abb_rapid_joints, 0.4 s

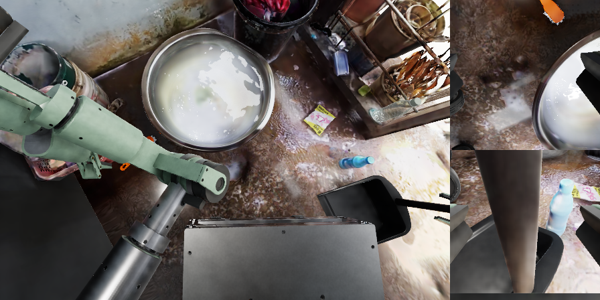R joints 71 -67 -23 -62 92 120 -110, 229 -607 255, 38 83 -41, 91 -42 0, 73. L joints 10 108 -135 -102 81 143 -31, 397 452 401, -2 -3 -100, 100 3 -2, 75. Camera 312 200 896, 17 -8 -98, 0 -100 8
T_ROB_R: MoveAbsJ [71.0,-67.2,-23.1,-62.0,92.4,119.5,-109.6], vmax, fine, tool0;
T_ROB_R: g_MoveTo 73.1;
T_ROB_L: MoveAbsJ [9.9,108.2,-135.5,-102.4,81.4,143.5,-31.0], vmax, fine, tool0;
T_ROB_L: g_MoveTo 75.4;

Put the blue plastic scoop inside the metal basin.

T_ROB_R: MoveAbsJ [68.0,-65.4,-20.5,-59.4,93.7,121.3,-109.2], vmax, fine, tool0;
T_ROB_R: g_MoveTo 75.0;
